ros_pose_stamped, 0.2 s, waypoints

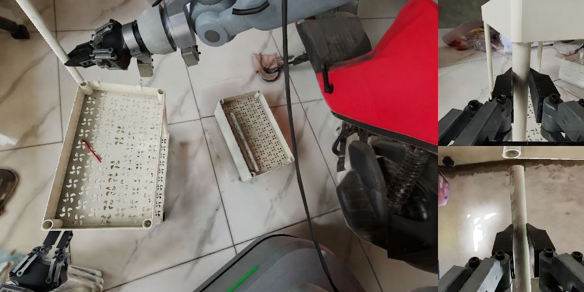R 613 37 409, 38 85 -37, -91 41 0, 13. L 374 210 264, 65 -76 0, -76 -65 1, 14. Camera 255 19 772, 16 -34 -93, -56 -80 19
right_pose: {position: {x: 0.6135, y: 0.0373, z: 0.4088}, orientation: {x: -0.451, y: 0.694, z: 0.306, w: 0.470}}
right_gripper: {position: 0.0134}
left_pose: {position: {x: 0.3744, y: 0.2099, z: 0.2644}, orientation: {x: 0.644, y: -0.295, z: 0.640, w: 0.299}}
left_gripper: {position: 0.0143}

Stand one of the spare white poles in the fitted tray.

right_pose: {position: {x: 0.6167, y: 0.0373, z: 0.4057}, orientation: {x: -0.449, y: 0.694, z: 0.305, w: 0.472}}
right_gripper: {position: 0.0000}
left_pose: {position: {x: 0.3745, y: 0.2091, z: 0.2639}, orientation: {x: 0.646, y: -0.294, z: 0.639, w: 0.296}}
left_gripper: {position: 0.0000}
